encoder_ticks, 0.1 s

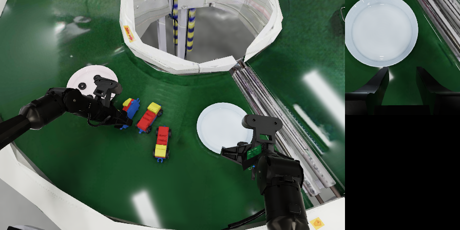R joints 6 96 -69 1 42 0, 406 -249 114, 46 5 -89, 11 -99 0, 37. L joints -15 114 -78 -22 41 10, 432 136 27, 29 -30 -91, 17 95 -26, 54. Camera 168 -115 748, 41 13 -90, 27 -96 -1
2116,3136,1268,2059,2520,2049,37,1880,3348,1157,1792,2516,2160,54

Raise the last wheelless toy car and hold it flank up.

2116,3136,1268,2059,2520,2049,37,1883,3343,1159,1790,2519,2162,54
